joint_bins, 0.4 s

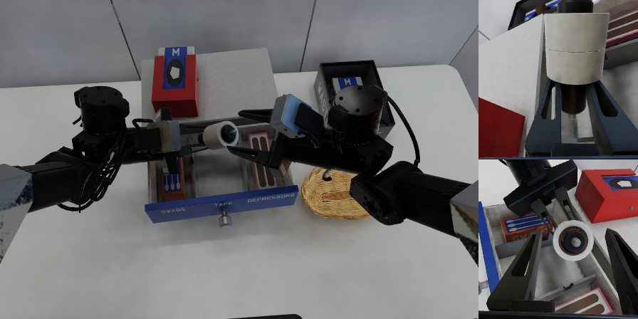R joints 29 103 -54 -34 37 -20, 339 -26 224, 39 90 -21, 92 -35 19, 57. L joints -24 115 -60 -29 -49 48, 370 30 159, 24 -93 -29, -88 -9 -46, 24. Camera 43 -8 686, 47 -2 -88, -5 -100 0

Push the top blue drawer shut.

152 97 182 101 57 160 153 112 115 92 216 182 148 31
